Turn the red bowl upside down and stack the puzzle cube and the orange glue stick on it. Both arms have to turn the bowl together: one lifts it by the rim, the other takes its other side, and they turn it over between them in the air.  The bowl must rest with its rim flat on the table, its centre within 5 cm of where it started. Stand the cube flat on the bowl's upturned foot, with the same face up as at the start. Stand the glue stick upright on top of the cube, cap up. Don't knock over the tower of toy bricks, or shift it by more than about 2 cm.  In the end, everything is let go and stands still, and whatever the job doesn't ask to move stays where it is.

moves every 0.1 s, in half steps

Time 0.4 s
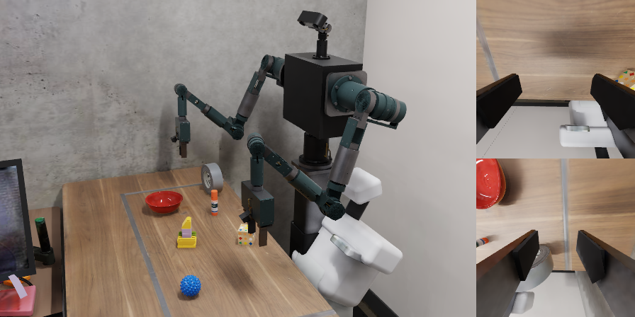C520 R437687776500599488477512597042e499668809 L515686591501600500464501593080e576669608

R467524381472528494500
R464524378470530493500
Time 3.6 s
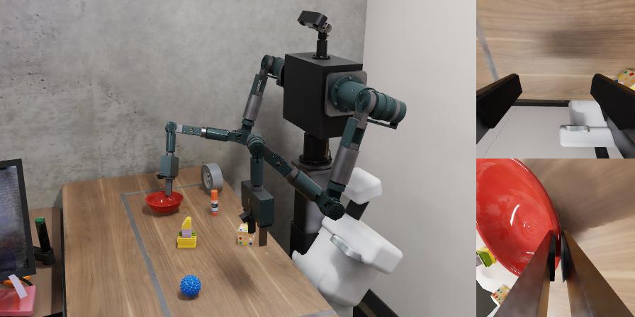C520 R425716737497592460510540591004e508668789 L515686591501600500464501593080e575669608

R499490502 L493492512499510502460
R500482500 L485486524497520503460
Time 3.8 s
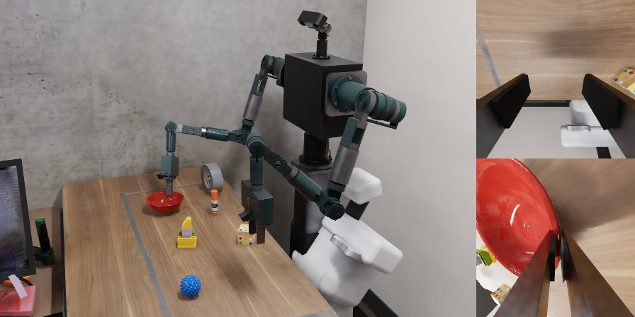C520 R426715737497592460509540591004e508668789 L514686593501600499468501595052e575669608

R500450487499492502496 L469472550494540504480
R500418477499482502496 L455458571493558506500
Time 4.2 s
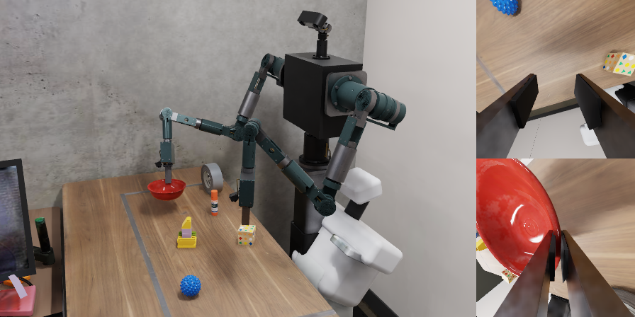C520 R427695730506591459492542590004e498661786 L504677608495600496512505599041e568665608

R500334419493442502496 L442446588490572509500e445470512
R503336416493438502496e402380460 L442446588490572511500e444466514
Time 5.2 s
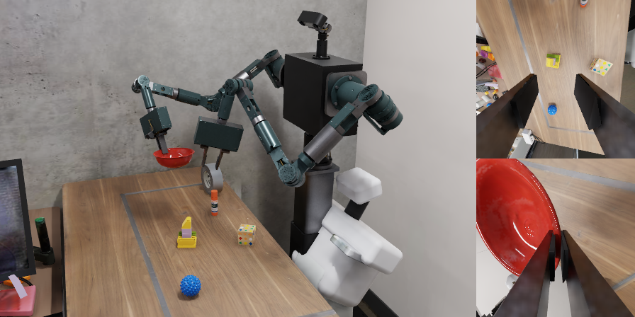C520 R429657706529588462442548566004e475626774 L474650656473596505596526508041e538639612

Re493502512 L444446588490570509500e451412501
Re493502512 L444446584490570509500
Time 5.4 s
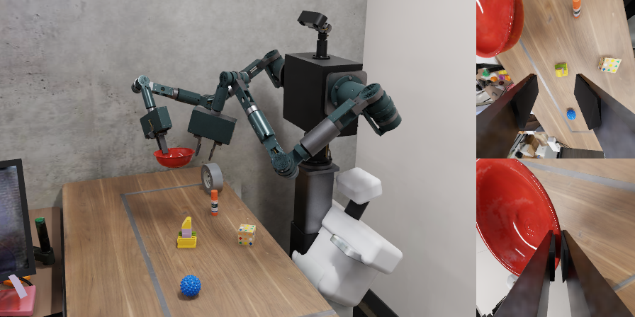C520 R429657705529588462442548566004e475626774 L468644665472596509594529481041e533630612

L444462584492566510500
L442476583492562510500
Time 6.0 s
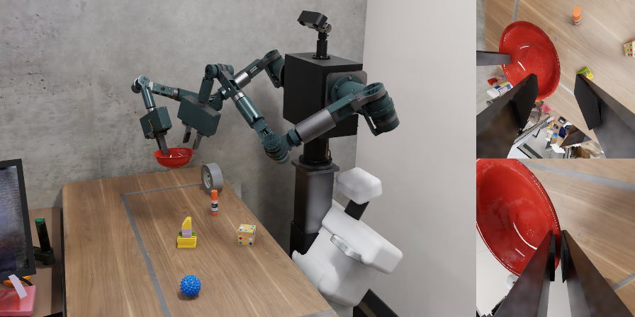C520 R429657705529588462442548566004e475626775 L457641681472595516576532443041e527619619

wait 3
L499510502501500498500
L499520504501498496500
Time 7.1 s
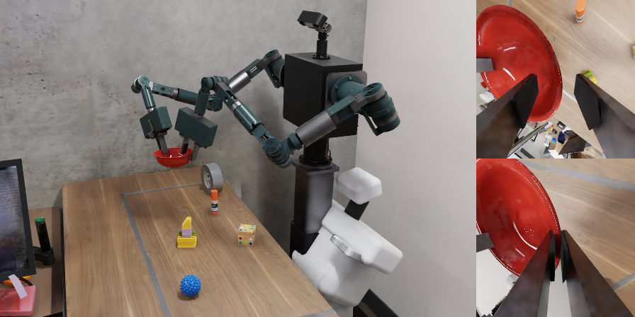C520 R429657705529588462442548566004e475626775 L454653683474595516577530443041e528623621

L500506500501500498460
L500502500501500498460
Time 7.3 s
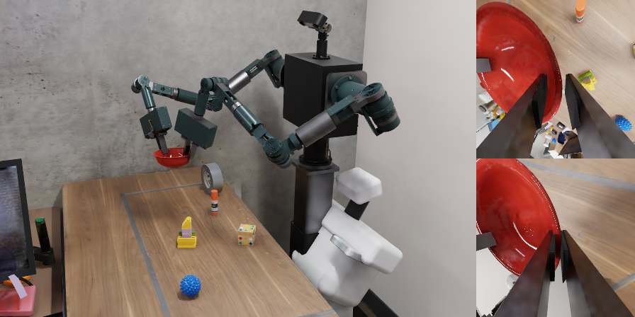C520 R429657706529588462442548566004e475626775 L454653683474595516577530444013e528623621

L498500499500500500481
L500500500500504500495
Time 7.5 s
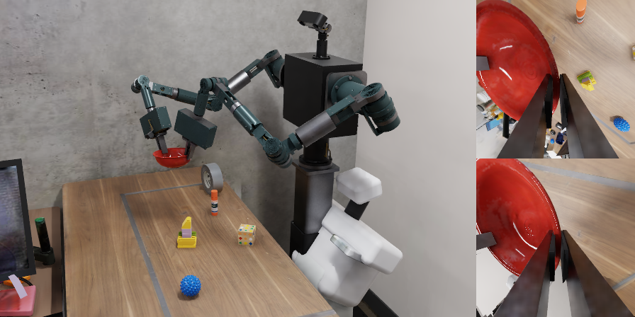C520 R428657706529588462443548567004e475626775 L454653683475595516578530445006e528623621

L500500500500504500495
L500500500497502501495
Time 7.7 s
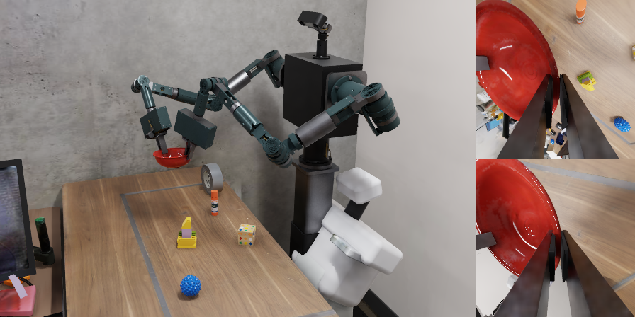C520 R428657706529588462443548567004e475626775 L454654683475595516578530445006e528623621

hold
hold
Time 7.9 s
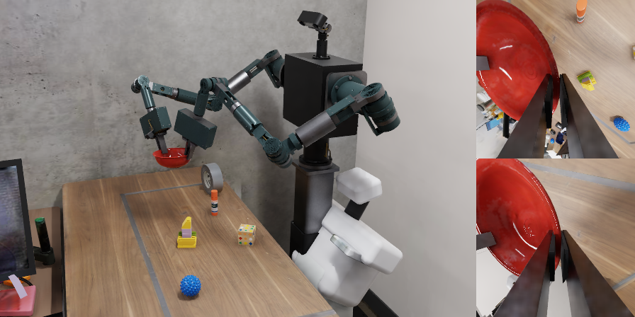C520 R428658706529588462443548567004e475626775 L454654683474595516578530445006e528623621

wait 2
R500500500500500500536
R500500500500500500536
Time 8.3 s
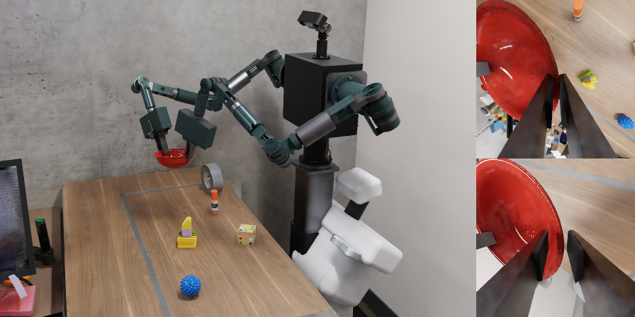C520 R429658706530588462442548566030e475626775 L454654683475596516575529441006e528623621

R500500500500500500519 L500500500503494499495
hold
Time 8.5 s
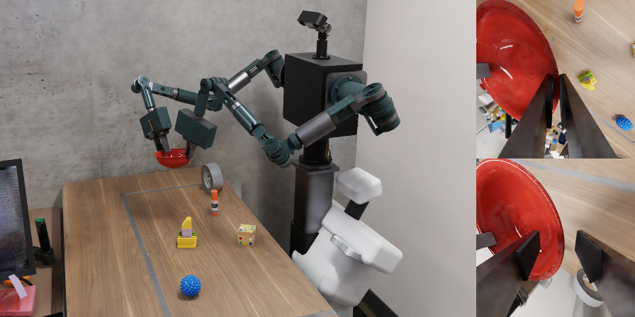C520 R429658706530588462442548566040e475626775 L454654683475596516576530442006e528623621

hold
hold
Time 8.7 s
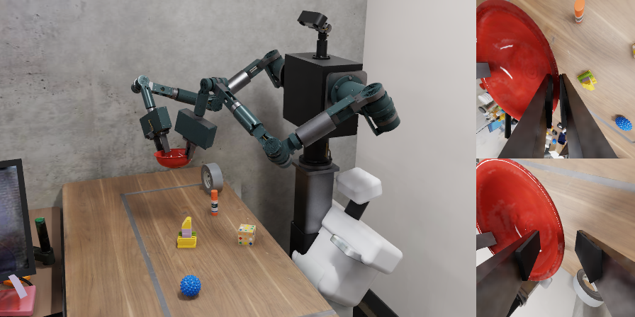C520 R429658706530588462442548566040e475626775 L454654683475596516576530443006e528623621

R500498500
R499494502
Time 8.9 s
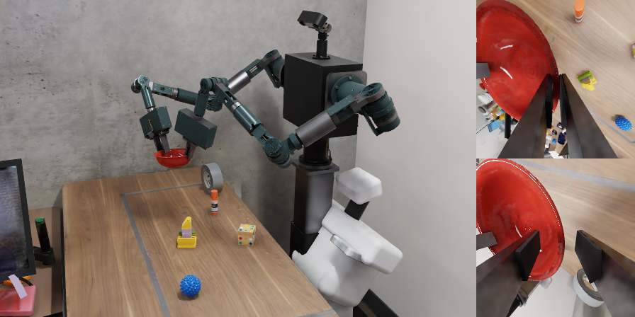C520 R429657706530588462442548566040e474625775 L454654683475596516576530443006e528623621

R492478510496500499500
R485462518494502498500
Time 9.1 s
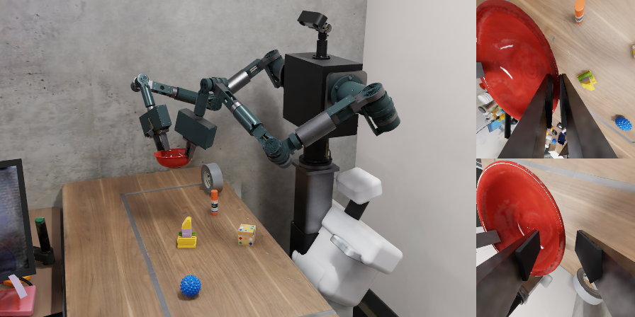C520 R428655707530587462442549565040e474624776 L454654683475595516577530443006e528623621

R475458527476506485500 L502494507511492500495
R469458531456508473500 L502486513521484501495
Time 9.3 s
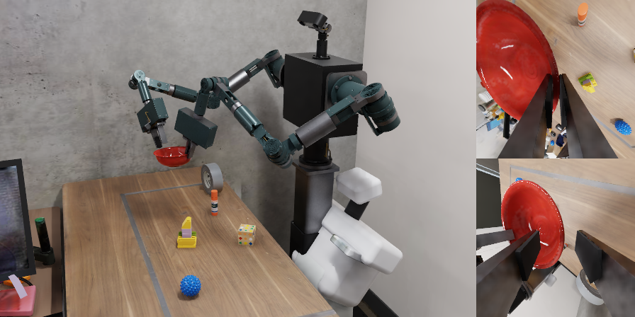C520 R425649709535580450447560559040e472624778 L454652685474594520579533448006e529625621

R465462536440512467540 L503478522531478503495
R466464534428514465540 L505472527540472502495e519532471
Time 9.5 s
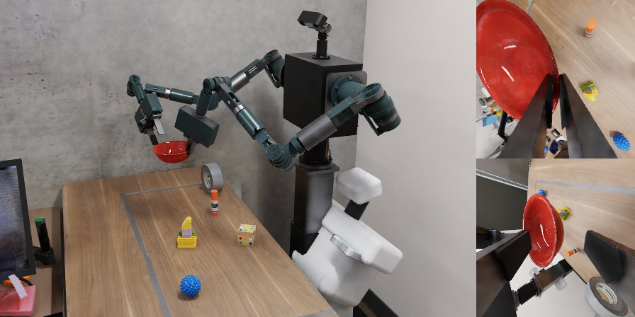C520 R422644713541560431458579544070e471628782 L454650688470591529583540460006e531628619

R478482532424520474519 L505472527544470501495e523534466
R490492526423524484500 L504472523542470502495
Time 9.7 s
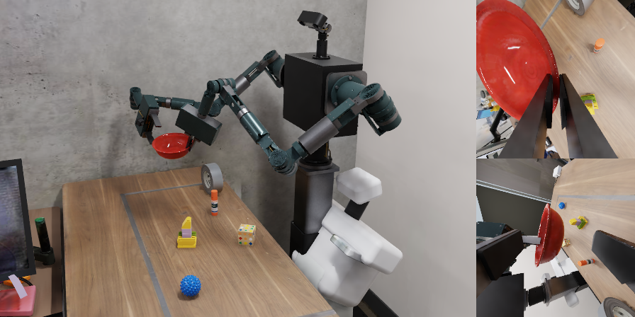C520 R419642716539534414467592522079e474636784 L455647690466585540586545477006e533632616

R503500522424518493500 L505472527542470502495
R510498521424514498500 L504470529542470502495
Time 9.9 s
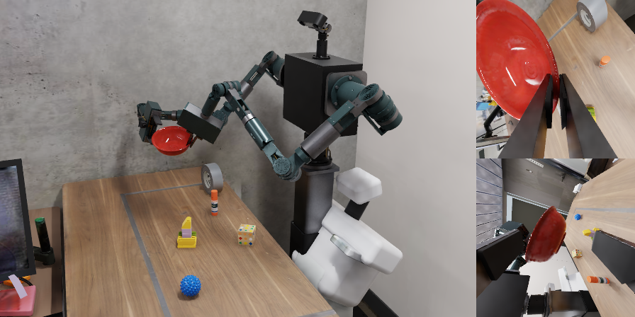C520 R420641718534507406469595496080e480644783 L455643693459578548587549495006e537639616

R523496506427514503500 L505470527542470502495e535548485
R534494493430514506500 L507472528544470501495e536546483
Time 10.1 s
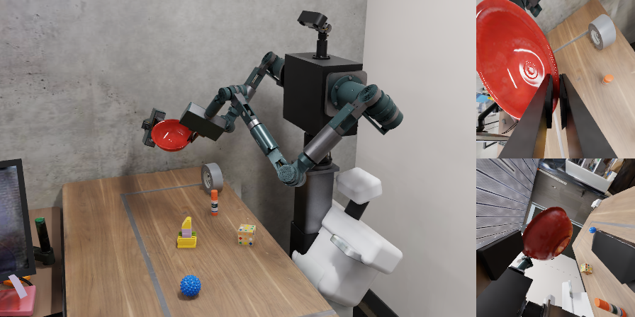C520 R422640719529482406465590472080e486649780 L455640697452569555586549514006e541644616

R542492485435508508500 L506474524542470502495
R542492483442504508500 L506474525542470502495
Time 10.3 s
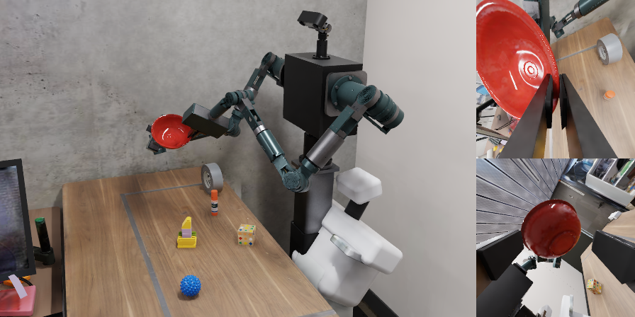C520 R427639717528462412461579453080e490651776 L455636699445559559583547531006e545650617

R541500476454504504500 L506478524533476502495
R539506469463502501500e522508487 L506486519525484501495e522524497
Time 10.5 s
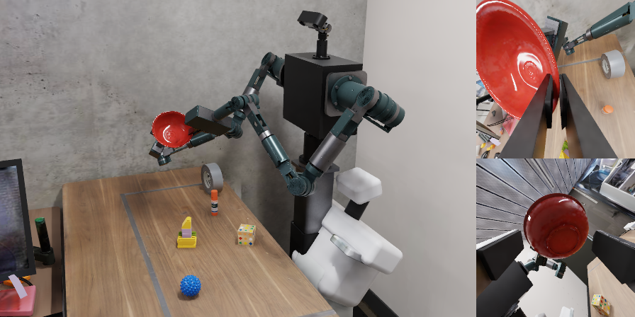C520 R431639715527448419459570441080e493651774 L456634702439552560580542544006e549655619

R530510475473502499500e514508497 L505492510513492500495e506500477
R522516480482502496500 L503502499
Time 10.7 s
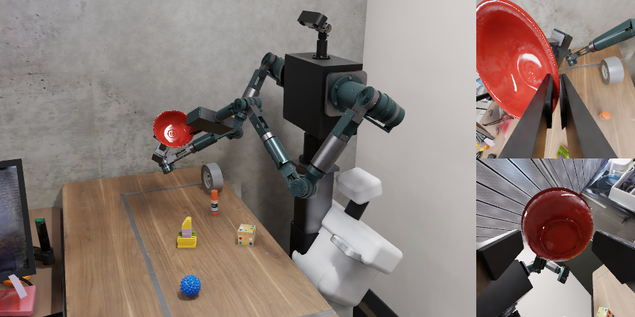C520 R434640712526441424459565436080e494652774 L456635702438550561579540547006e549655617

R510508491491500497500 L500500500
R503502497
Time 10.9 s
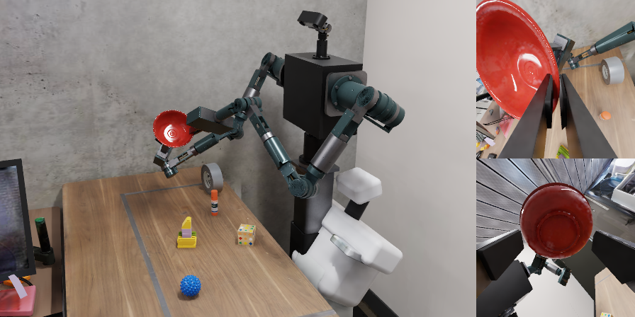C520 R435641711525439425460564434080e494652774 L456634702438550560579540547006e549655617

hold
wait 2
R505496491496502499494
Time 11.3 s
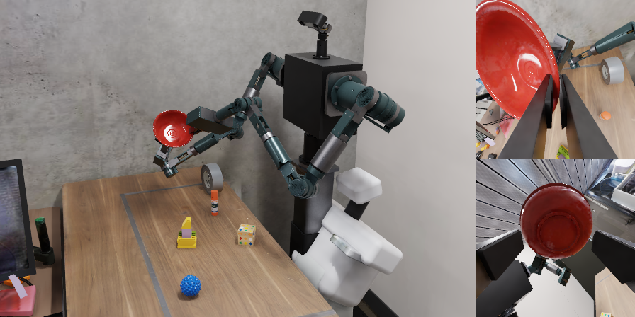C520 R435640711525438425460563434078e495652773 L456634702438550560579540547006e549655617

R513490481492502497494
R516486474491502495500
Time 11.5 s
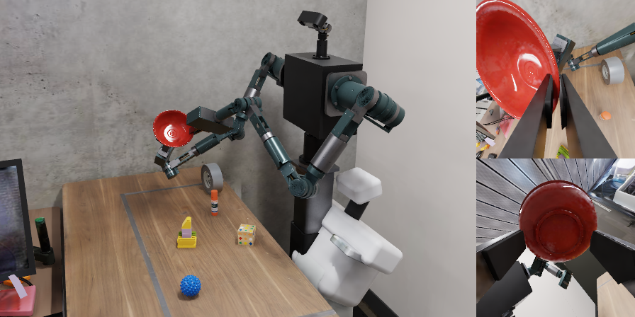C520 R436639709524436427460562432075e496652771 L456634702438550560579540547006e549655617

R517482472491502495500
R511486481
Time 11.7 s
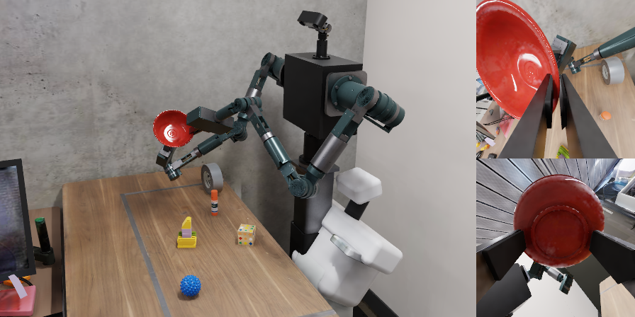C520 R438637706522433429460561431074e499652769 L456634702438550560578540547006e549655617

R505490487e513510500
R502494494e509510505
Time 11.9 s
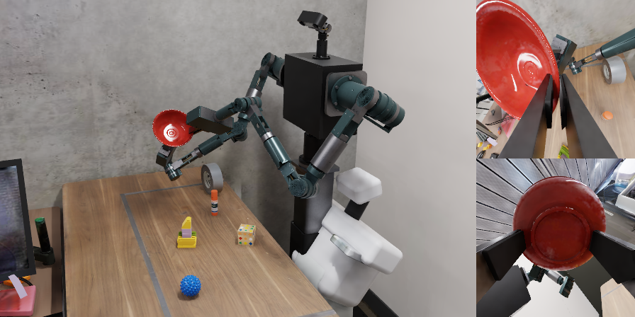C520 R437636706521433429460560431074e499652769 L456634702438550560578541547006e549655617

R505500498
R500500500500500500460
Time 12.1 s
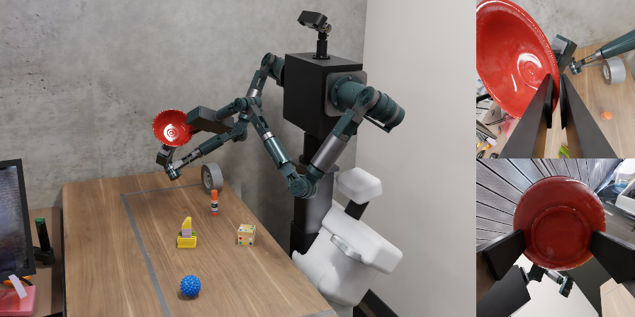C520 R437636706521433429460560431068e500653769 L456634702438550560578541547006e549655617

R500500500500500500460
R501500498500500500460
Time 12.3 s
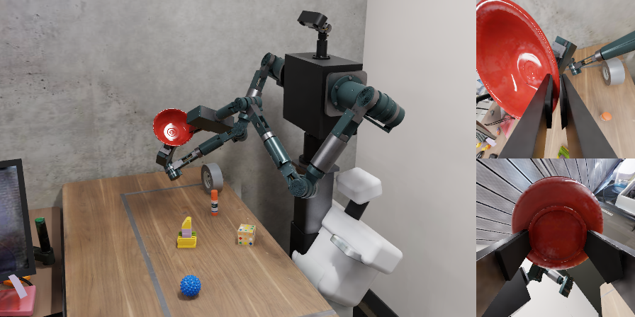C520 R437636706521433429460560431061e500653769 L456633702438549561578541547006e549655617

R501500498500500500460
R500500500500500500460
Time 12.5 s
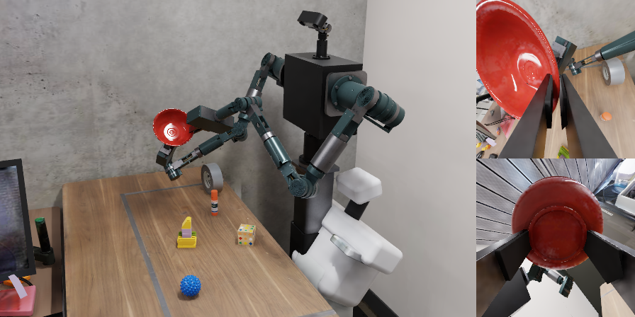C520 R437636706521433429460560431061e500653769 L456633702438549561578541547006e549655616

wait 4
R501502498510500497490 L499500496508502496495
R504506495517502495490 L502502494515502495495
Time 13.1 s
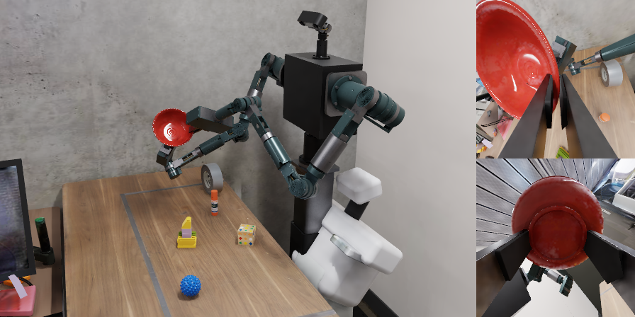C520 R437636706520436426461564434061e503654768 L456633702439548563579537548006e550655616

R510512491531504490490 L504508484531504490495
R512516485546506485490 L506512477546506485495e552536468
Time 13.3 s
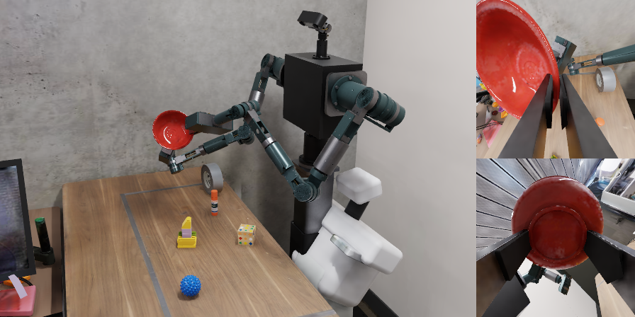C520 R438638705516446417464575444061e509657767 L456634700442541570581526552006e555659614

R516518480556508480490e583552518 L508516467558506481495e563540468
R515520478563510478490e572556537 L508520460563508478495
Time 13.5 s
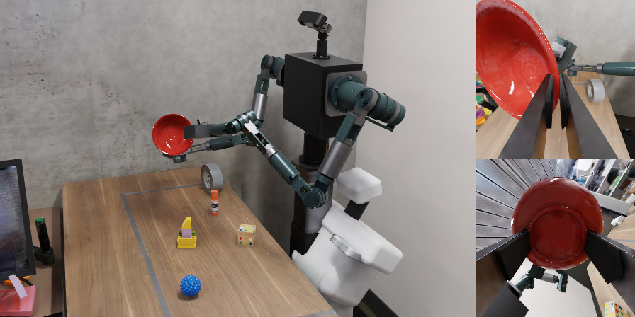C520 R439640702509465407469588464061e517662768 L457636696447528580584508554006e561663611

R520524475567508480490 L507524458566508477495
R517520476566508482490 L505522457565506479495
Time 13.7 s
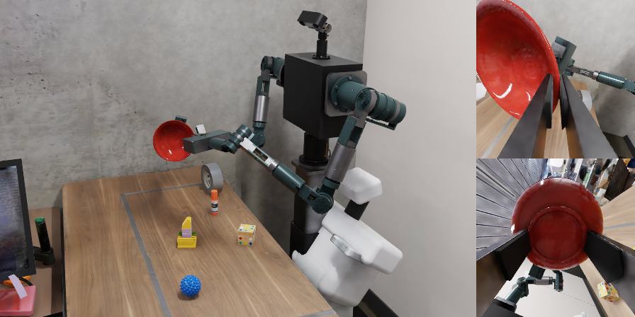C520 R440642700504489401476596488061e521665771 L458638692451511586586487550006e568667612

R514516473566508482490 L505524457566506477495
R513516471566508482490e462512546 L505524457566508477495
